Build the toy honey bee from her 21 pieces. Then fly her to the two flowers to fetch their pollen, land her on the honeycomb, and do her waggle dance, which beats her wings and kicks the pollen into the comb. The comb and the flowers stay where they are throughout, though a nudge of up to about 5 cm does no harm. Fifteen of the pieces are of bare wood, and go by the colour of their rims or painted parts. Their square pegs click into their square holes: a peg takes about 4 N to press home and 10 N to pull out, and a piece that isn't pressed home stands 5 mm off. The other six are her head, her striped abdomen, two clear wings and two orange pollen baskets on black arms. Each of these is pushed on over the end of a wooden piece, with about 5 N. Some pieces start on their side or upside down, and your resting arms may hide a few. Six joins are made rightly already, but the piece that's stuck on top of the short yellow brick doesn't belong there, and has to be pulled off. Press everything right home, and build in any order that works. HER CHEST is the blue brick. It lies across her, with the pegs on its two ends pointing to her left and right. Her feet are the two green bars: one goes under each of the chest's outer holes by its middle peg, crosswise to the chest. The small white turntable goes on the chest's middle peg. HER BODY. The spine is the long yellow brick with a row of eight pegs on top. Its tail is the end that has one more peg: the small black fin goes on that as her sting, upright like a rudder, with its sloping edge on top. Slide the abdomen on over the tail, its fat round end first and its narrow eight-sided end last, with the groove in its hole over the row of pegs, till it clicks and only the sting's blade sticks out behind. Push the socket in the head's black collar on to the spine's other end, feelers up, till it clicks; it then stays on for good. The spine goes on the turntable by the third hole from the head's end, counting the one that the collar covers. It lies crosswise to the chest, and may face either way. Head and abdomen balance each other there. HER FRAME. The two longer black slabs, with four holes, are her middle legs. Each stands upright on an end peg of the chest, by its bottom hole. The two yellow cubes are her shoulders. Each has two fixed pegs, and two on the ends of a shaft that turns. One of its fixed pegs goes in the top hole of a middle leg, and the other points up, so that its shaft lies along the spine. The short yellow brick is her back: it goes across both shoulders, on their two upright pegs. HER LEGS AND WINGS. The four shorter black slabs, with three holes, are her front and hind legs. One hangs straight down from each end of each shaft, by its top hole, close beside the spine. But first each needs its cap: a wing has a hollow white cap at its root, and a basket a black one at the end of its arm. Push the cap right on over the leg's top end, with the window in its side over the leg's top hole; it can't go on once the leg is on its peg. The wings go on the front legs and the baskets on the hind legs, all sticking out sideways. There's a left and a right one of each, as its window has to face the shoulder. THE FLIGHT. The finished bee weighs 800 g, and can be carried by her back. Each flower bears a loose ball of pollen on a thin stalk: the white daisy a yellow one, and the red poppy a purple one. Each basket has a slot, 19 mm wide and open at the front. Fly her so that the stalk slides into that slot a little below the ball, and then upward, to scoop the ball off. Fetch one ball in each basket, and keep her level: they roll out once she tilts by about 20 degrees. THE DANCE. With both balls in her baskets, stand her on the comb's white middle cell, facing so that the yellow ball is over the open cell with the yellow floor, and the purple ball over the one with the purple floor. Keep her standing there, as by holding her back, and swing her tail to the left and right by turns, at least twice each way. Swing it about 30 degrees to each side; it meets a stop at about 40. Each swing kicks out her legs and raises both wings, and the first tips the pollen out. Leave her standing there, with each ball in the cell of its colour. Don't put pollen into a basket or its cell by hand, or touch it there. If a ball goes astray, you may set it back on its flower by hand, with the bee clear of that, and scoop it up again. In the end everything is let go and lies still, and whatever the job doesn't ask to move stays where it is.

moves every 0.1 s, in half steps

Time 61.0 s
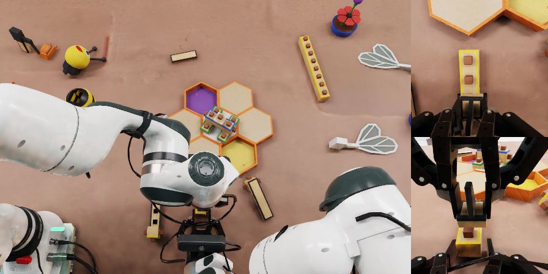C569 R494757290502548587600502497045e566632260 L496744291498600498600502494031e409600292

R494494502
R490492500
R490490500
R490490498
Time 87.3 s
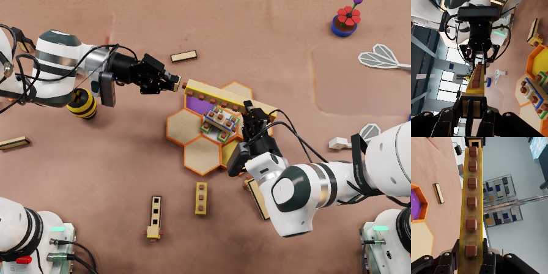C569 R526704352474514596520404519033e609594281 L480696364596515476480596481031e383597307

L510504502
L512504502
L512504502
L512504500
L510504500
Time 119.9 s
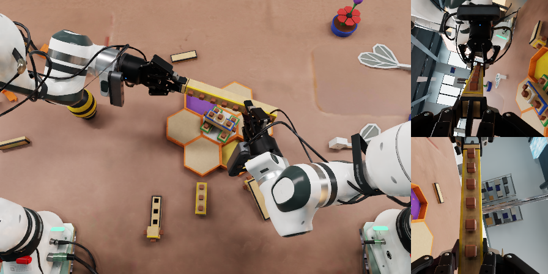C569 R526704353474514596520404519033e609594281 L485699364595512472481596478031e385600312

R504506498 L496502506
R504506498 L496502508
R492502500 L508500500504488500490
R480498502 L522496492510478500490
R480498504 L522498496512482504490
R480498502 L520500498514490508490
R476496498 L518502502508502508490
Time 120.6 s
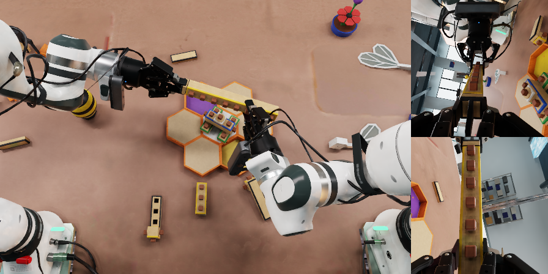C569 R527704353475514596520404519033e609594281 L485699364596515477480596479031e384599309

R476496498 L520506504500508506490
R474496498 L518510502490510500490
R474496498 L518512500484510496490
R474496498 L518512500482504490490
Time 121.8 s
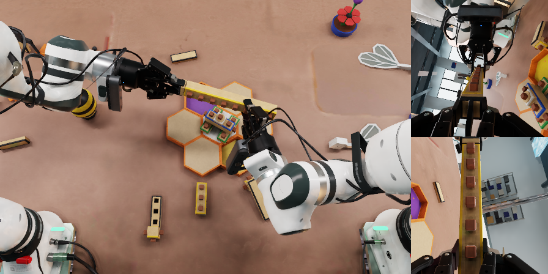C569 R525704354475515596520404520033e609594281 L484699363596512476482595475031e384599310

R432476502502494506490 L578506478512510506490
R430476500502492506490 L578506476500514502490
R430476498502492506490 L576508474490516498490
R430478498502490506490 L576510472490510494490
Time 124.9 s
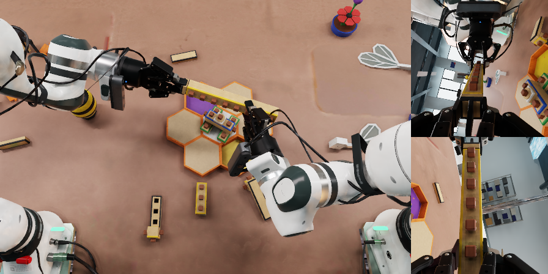C569 R526705353474513596520404519033e609595281 L486699364596514476481595477031e385599310

L500498506
L500498504
hold
hold
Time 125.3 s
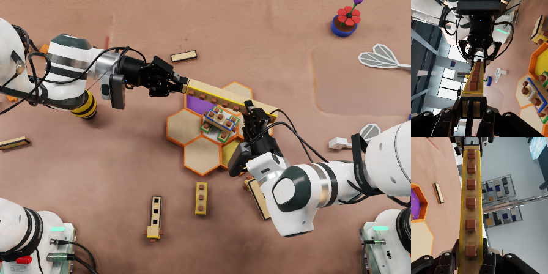C569 R526705353474513596521404519033e609595281 L486699365596514477481596477031e385600311

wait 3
R494498502 L506502498498506504490
R490496502 L512506498496512508490
R490496502 L512506494490512504490
R490496502 L510506488486510498490
R490496502 L508504480488504494490
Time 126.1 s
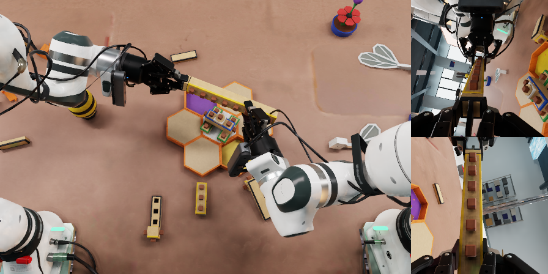C569 R526705352474513596521404519033e609595281 L486700367596514476481595475031e385600312

R490496502 L506500476490500490490
R490496502 L506496478500494494490
R492494504 L508492478508492496490
R492496502 L508492478516494502490
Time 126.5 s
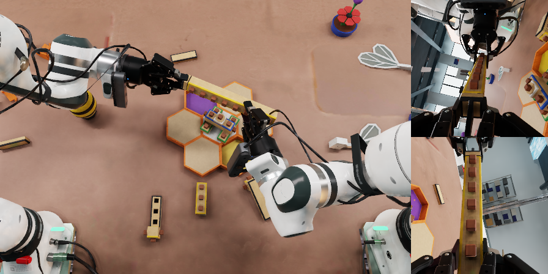C569 R525705352474513596521404519033e609595281 L486700368597511480484595475031e385601313

R494496502 L508492476520500508490
R494498502 L508494472516508512490
L508496468510514514490
R500502502 L506500462502514508490
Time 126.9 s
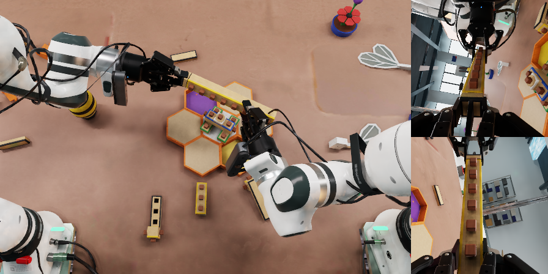C569 R525704353474513596521404519033e609595281 L486699370597514482482596479031e385600311

R504504500 L504502458494512502490
R486496504498500500490 L522504446492518502490
R468488506498500502490 L540504436490526504490
R456484508498498504490 L550504430486524500490
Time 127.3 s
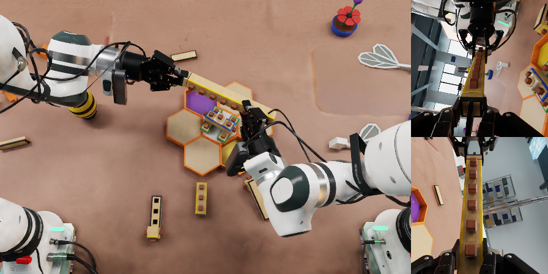C569 R524704353474513596521404519033e609595281 L486699370597515481481596478031e385600311

R444480510 L560506422482524492490
R444480510 L558508420492516492490
R446480510502494502490 L558504418502512492490
R446476510502494504490 L558498418508514498490
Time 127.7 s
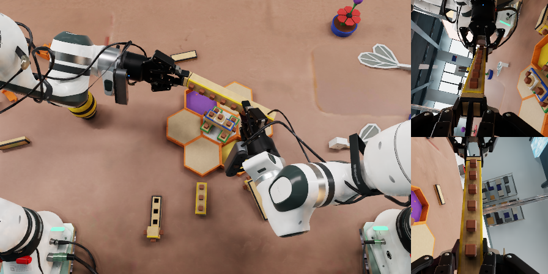C569 R524704352475515596521404520033e609595281 L487700371597513482482595476031e385601313

R446476510502494504490 L556496416512520504490
R460482508502496504490 L544494420504520504490
R472486508 L534494426498520500490
R476488508502496502490 L532494424496520500490
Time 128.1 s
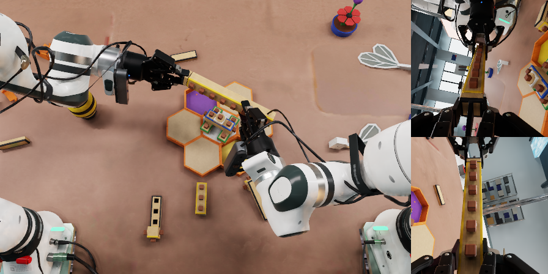C569 R524704352475515596521404520033e609595281 L487700372597514483482596477031e385601313

R484492506 L524494430496518500490
R492494504502498500490 L516494434496518500490
R498498504 L512494436496516500490
R504500504 L506494440496516500490
R508502502 L500494442498514500490
R514504502502500498490 L496494446498514500490
R520506500 L490494448498514500490
R522506500 L490494450498514500490
R522506502 L490494450498514500490
R522506502 L490494450498512500490
R522506502 L490494450498512500490
R522506502 L490494450498512500490
R524506504 L492494454498512500490
R524506508 L496494460498510502490
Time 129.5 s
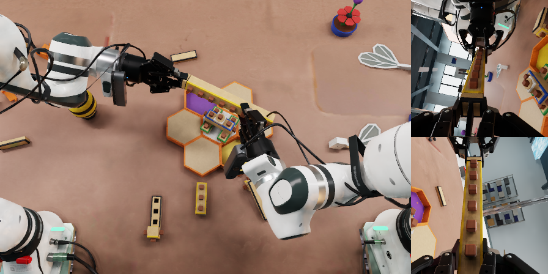C569 R524705351473515595520404520033e609595281 L486700368597513479482596477031e385600312

R524504512 L498492470500506502490
R520502512 L498494482
R516500512 L498496490
R510500512
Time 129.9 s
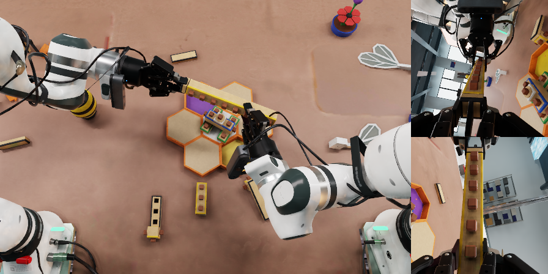C569 R525705351474514596519404519033e609595281 L486699365596514477481596478031e385599310

R508500510 L498502506
R506500506 L498506508
R504500502 L498508510
L496508510
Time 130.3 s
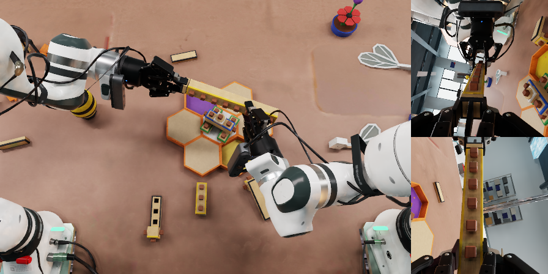C569 R526705353475514596520404519033e609595281 L486699364596514476481595477031e385599310

L496508510
L496508510
L496508510
L496508510
L496508510
L498504506
R500500500 L500500500500500500490
L500500500500500500514
L500500500500500500513
L500500500500500500513
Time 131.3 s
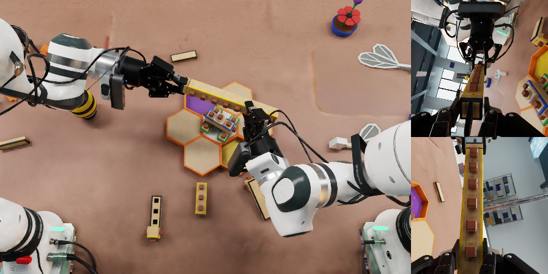C569 R527705353475514596520404519033e609595281 L486699364596514476480595477041e385599310

L502498502500500500507
R492496492 L506496502
R488496490 L508496500
R488496490 L508496500
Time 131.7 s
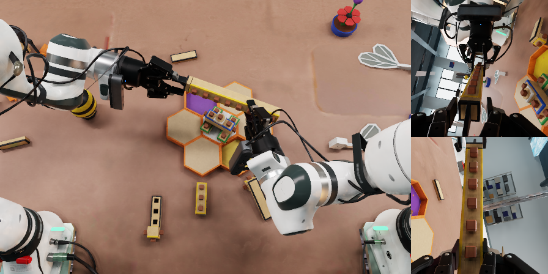C569 R528706354476514596521404519033e609595281 L485699364596514476480595477044e384599310

R488496490 L506496502
R488496490 L506496502
R490496494 L504496504
R494496498 L504496504
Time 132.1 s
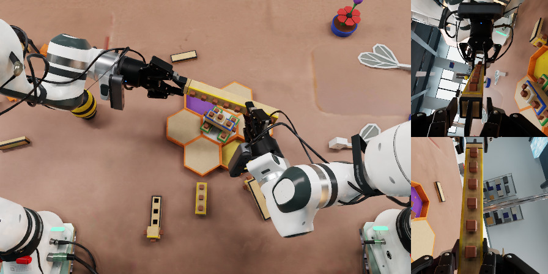C569 R527706352475514596520404520033e609595281 L485699364596514476480595477044e384599310

R496496500 L484494508
R498496502 L464490512
R498496502 L444488516
L428486518
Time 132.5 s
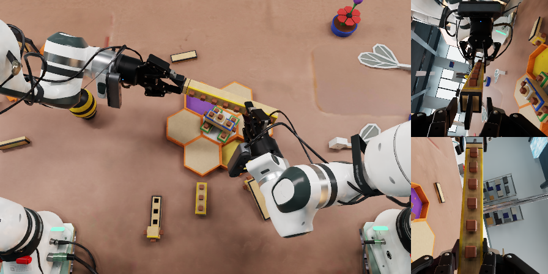C569 R526705352474514596521404519033e609595281 L482699366596515476480595477044e383599310

L416492520504502502500
L410498522508504506500
L406510524516510514500
L408518530522514520500
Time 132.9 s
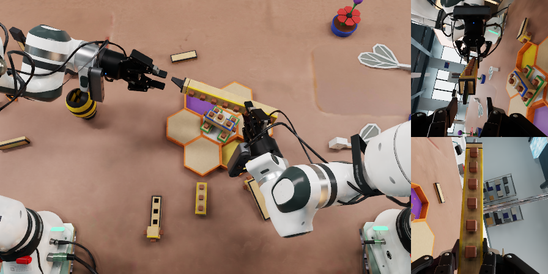C569 R526705352474514596521404519033e609595281 L471700369595519475476595481044e381598309

L422518530522514518500
L424524536524514520540
L424532536526514522540
L428534534526514522540
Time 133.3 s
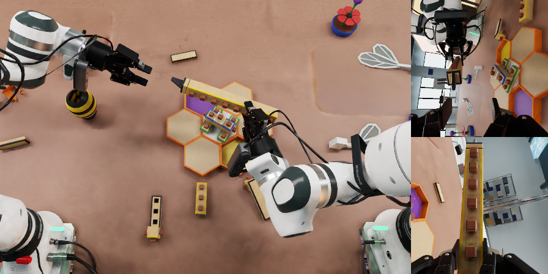C569 R526705352474514596520404519033e609595281 L459703374590534471463593494065e378598309

L424534538528514522528
L418536538530516522515
L424536536528516520500
L420536538528516520500
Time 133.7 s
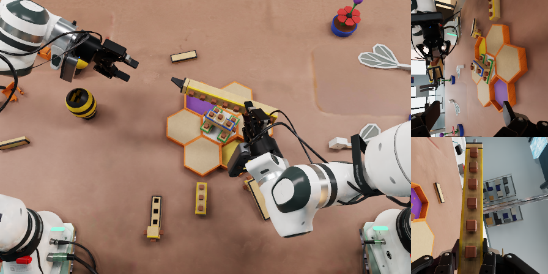C569 R526705352474514596520404519033e609595281 L448708380582549471452587508087e377598309

L418540538530518522500
L424538536528518520500
L420540536528518520500
L418542538528518522500
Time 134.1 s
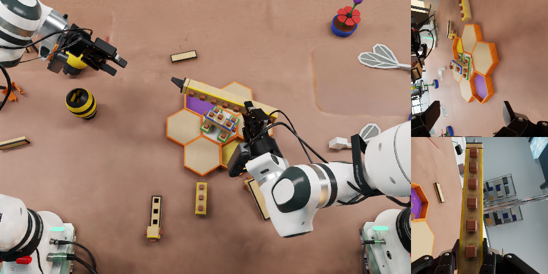C569 R526705352474514596520404519033e609595281 L437713386574562473442578523087e376598309

L422540536526518520500
L420540536526518522500
L418542538526520522500
L422542536524520520500
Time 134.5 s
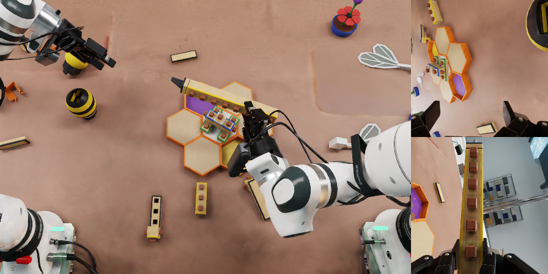C569 R526705352474514596520404519033e609595281 L425717391563574477435567536087e376598309

L420542536524520520500
L418546538526520522500
L422546536524520522500
L420548536524520522500
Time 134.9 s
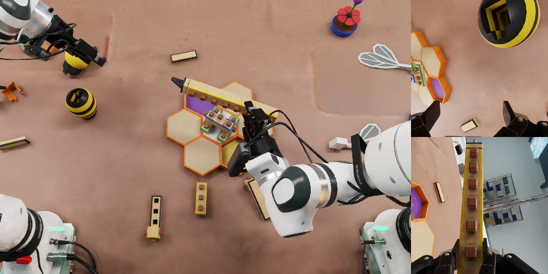C569 R526705352474514596520404519033e609595281 L414722397552584484431553549087e375598309

L418550536524522524500
L422550532522522522500
L420554532522522522500
L418556532522522524500
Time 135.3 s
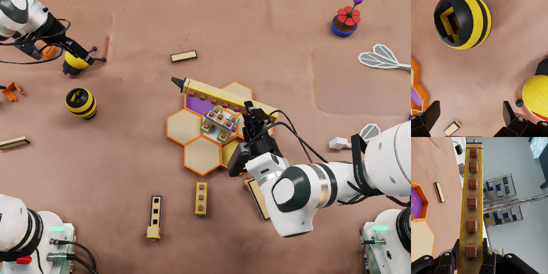C569 R526705352474514596520404519033e609595281 L403726404541591492429537560087e375598310

L422554528520520522500
L420556526522522524500
L422556522522522524500
L424554518520520524500
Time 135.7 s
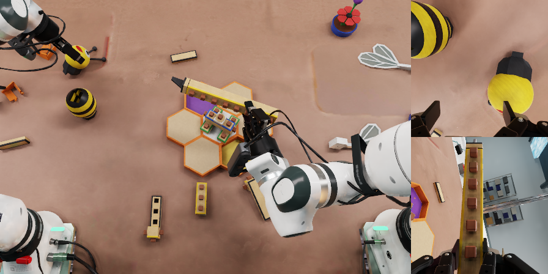C569 R526705352475514596520404519033e609595281 L392731410529596501430521568087e375599312

L444544506512518518500
L452540504510516516500
L458538504508516514500
L460538504508514514500
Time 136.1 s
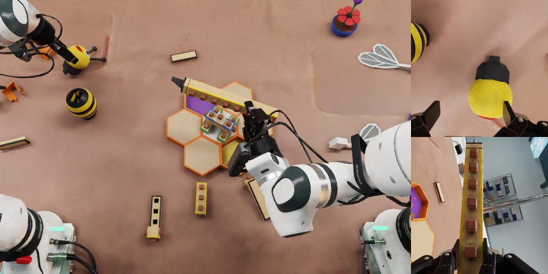C569 R526705352475514596520404519033e609595281 L386733414523597507431511572087e375600313

L462538500506514512500
L466536496506514512500
L470534494504512510500
L472532494502512510500
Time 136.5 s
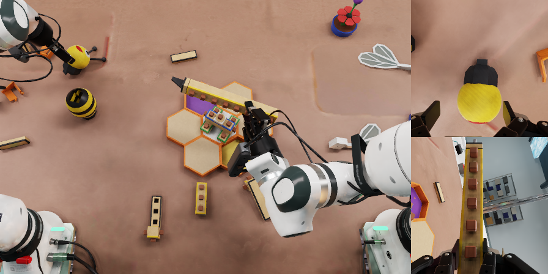C569 R526705352475514596520404519033e609595281 L382735415519598511433505574087e374600314

L472530494502512510500
L472530494502512510500
L476530492502512508500
L482530488500510508500
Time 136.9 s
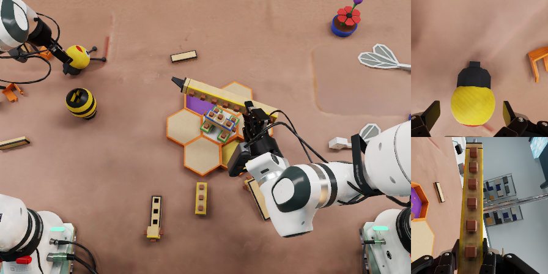C569 R526705352475514596520404519033e609595281 L380736417517598513434501575087e374601314

L486528486498510506500
L488526486498508506500
L488524486498508504500
L488524486498508504500
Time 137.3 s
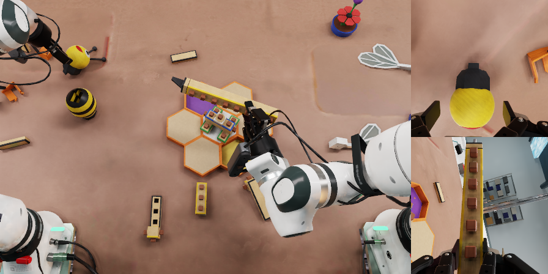C569 R526705352475514596520404519033e609595281 L379737416516598513435501576087e375601315

L490522488496506504500
L494516492
L498508498
hold
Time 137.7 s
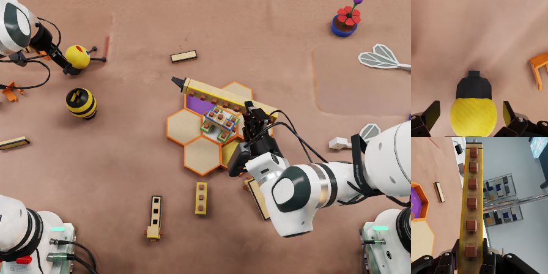C569 R526705352475514596520404519033e609595281 L378740415515598511437501577087e375601316

L500496502
L500496504
L500496504
L500496504
L500496504
L500496502
L500496502
hold
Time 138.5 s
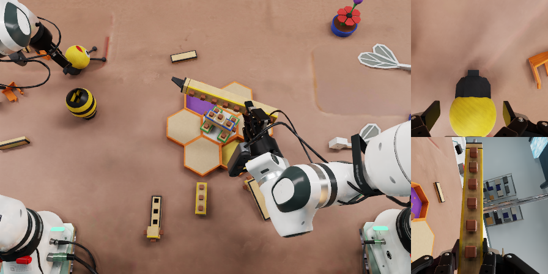C569 R526705352475514596520404519033e609595281 L378739415515598511437500577087e375602316

hold
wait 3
L502514496498500504500
L504530496498500508500
L506544498498498506500
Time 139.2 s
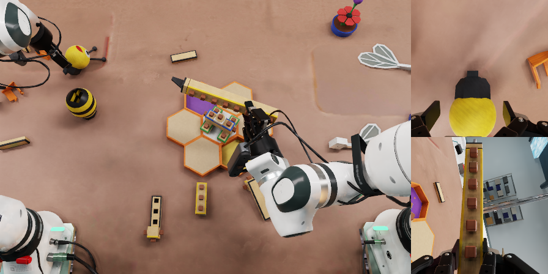C569 R526705352475514596520404519033e609595281 L378740415514598511438500578087e375602316

L508558502
L508562506
L508560508
L510550510
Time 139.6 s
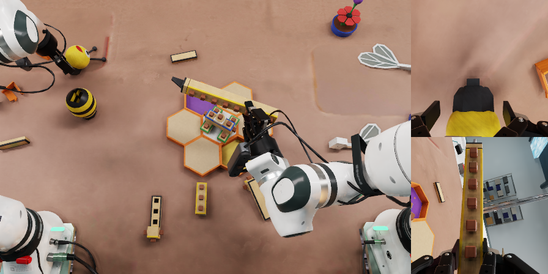C569 R526705352475514596520404519033e609595281 L378747414511599510438499579087e376604320

L512538514
L514530514
L514528514
L514524514
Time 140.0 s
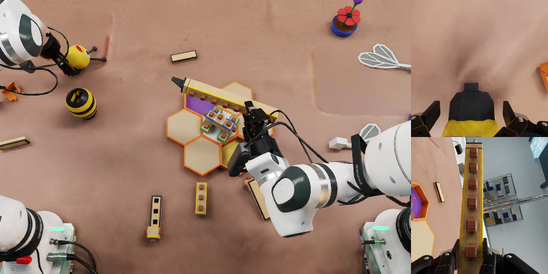C569 R526705352475514596520404519033e609595281 L378751414510599509438499579087e377606323

L514526512502496496500
L516528512502496496500
L514522512502494496500
L514518512504494496500
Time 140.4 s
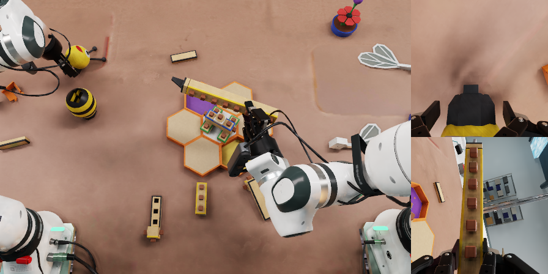C569 R526705352475514596520404519033e609595281 L378753415510599509438499579087e377608324

L514514512504494496500
L514510510504494496500
L514510510502494496500
L514508508502494496500
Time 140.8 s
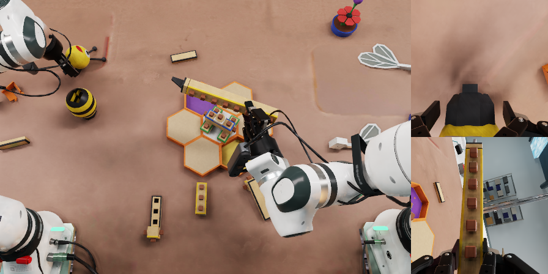C569 R526705352475514596520404519033e609595281 L379754415510599510438499578087e377608325

L512508508
L508508506
L502506504
hold
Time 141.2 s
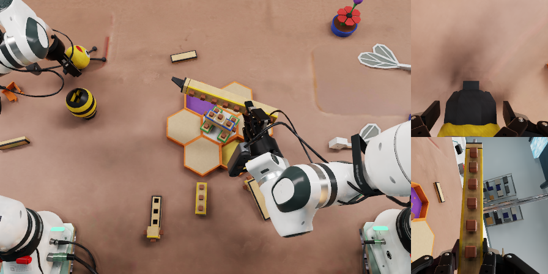C569 R526705352475514596520404519033e609595281 L380755416511599510436499577087e377609326

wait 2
L498496498
L498496498
L498498498
L498498498
L498498496
L498498498
L498498496
L498498496
L498498496
L498498496
L498498496
L498498496
L500498496
L500498496
L500498496
L500498496500500500460
